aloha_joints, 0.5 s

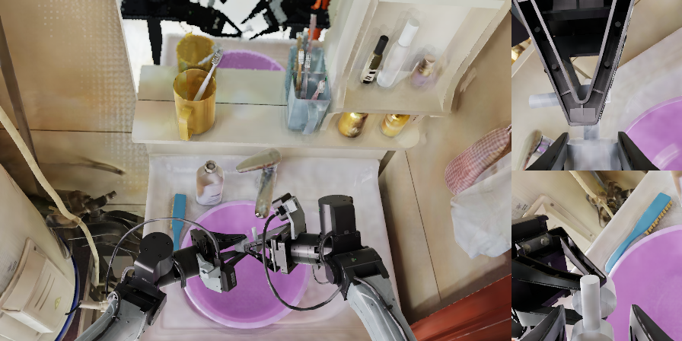R joints 12 79 62 -31 -49 0, 311 -54 222, 27 83 -49, 63 -54 -56, 43. L joints -25 84 38 37 43 52, 313 -24 208, 36 -93 -12, -68 -17 -71, 31. Camera -8 28 1058, 50 -9 -86, -3 -100 9
[-0.436, 1.472, 0.658, 0.647, 0.755, 0.908, 0.31, 0.210, 1.378, 1.080, -0.536, -0.855, 0.007, 0.43]

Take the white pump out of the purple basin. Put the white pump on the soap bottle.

[-0.436, 1.472, 0.658, 0.647, 0.755, 0.908, 0.20, 0.213, 1.371, 1.070, -0.518, -0.850, 0.016, 0.43]
